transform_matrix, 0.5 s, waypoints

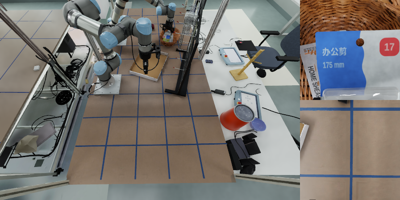R 402 -504 357, 0 0 -100, 1 -100 0, 88. L 649 310 99, -3 8 -100, -94 34 6, 82. Camera 433 -1113 997, -1 48 -87, 100 -1 -1
right matrix: 1.000 0.009 0.003 0.402 0.009 -1.000 0.004 -0.504 0.003 -0.004 -1.000 0.357; gripper: 0.088
left matrix: -0.343 -0.939 -0.033 0.649 -0.937 0.339 0.079 0.310 -0.062 0.058 -0.996 0.099; gripper: 0.082

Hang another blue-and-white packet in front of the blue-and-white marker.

left matrix: -0.343 -0.939 -0.027 0.651 -0.937 0.340 0.080 0.310 -0.066 0.053 -0.996 0.113; gripper: 0.042
